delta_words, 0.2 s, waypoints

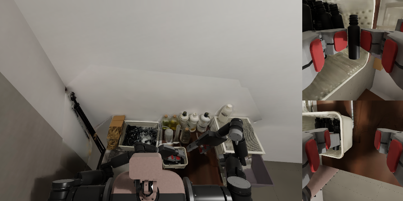R 306 1070 482, -37 93 4, 93 37 0, 95. L 222 1146 458, 77 63 6, 63 -78 0, 17. Camera 1223, -2 73 69, 100 2 0

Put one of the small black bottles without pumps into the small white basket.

R right 1 down 2 near 2 tipaway 0 close 1 L right 1 down 13 tipaway 0 close 1
